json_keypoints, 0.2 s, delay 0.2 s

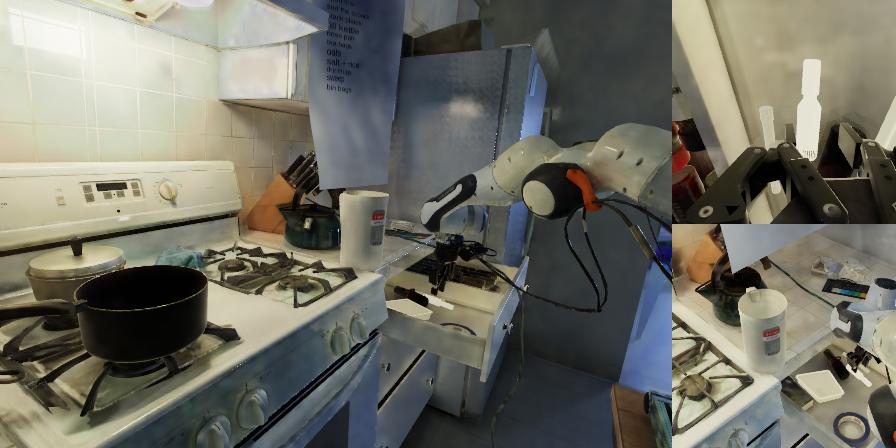R 598 -508 68, 9 -1 -100, 16 99 0, 43. Camera 275 661 514, 52 -83 -21, -84 -55 7
{"arm": {"points": [587.0, -506.2, 187.7, 592.5, -539.1, 68.2, 602.7, -476.6, 68.2]}}

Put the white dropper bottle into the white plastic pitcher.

{"arm": {"points": [587.6, -506.1, 173.4, 592.9, -539.4, 53.9, 603.2, -476.1, 53.9]}}
